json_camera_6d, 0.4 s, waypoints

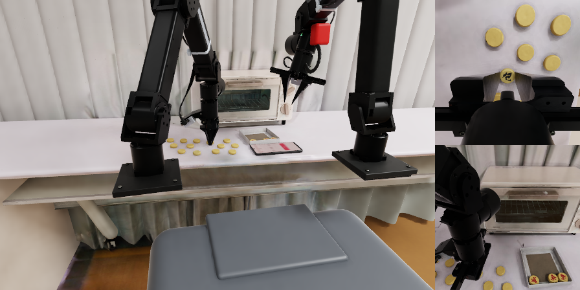R 227 -143 803, -26 94 24, -90 -32 29, 22. L -24 -15 881, 2 92 38, -1 38 -92, 25. Camera 352, 0 -92 -40
{"right": {"position": [0.227, -0.143, 0.803], "rotation": [-0.353, 0.146, -0.924, -0.900, -0.322, 0.293], "gripper": 0.022}, "left": {"position": [-0.024, -0.015, 0.881], "rotation": [1.000, -0.011, -0.016, -0.010, 0.382, -0.924], "gripper": 0.025}}

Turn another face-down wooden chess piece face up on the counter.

{"right": {"position": [0.227, -0.142, 0.803], "rotation": [-0.351, 0.141, -0.926, -0.901, -0.320, 0.293], "gripper": 0.023}, "left": {"position": [-0.025, -0.016, 0.883], "rotation": [1.000, 0.002, -0.012, -0.011, 0.400, -0.916], "gripper": 0.021}}
